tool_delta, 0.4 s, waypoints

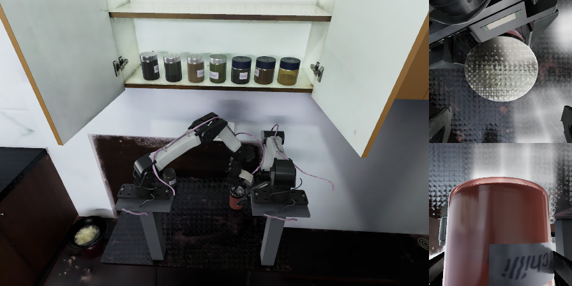R 132 1050 937, -81 58 -3, 4 1 -100, 78. L 110 942 936, 1 100 2, -33 2 -94, 89. Camera 1141, 0 58 81, 100 0 0

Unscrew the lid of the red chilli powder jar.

R512503511498499500459 L505499534501501502501
